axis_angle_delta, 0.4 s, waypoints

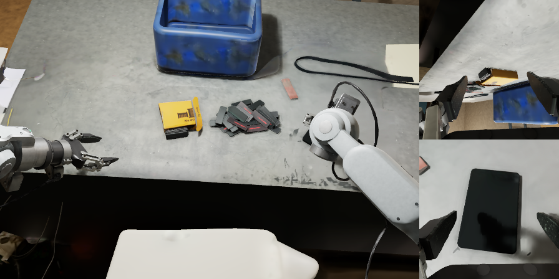R 704 -387 49, 52 -35 -78, -53 -85 2, 99. L 623 220 86, 47 -58 -66, 77 63 0, 74. Camera 145 1 850, 55 -5 -83, -3 -100 4

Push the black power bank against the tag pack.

right position: 0.1 0.2 -0.3; rotation: 0.21 -0.04 -0.98 6.6; gripper: 10.0
left position: 0.0 0.0 0.0; gripper: 7.5
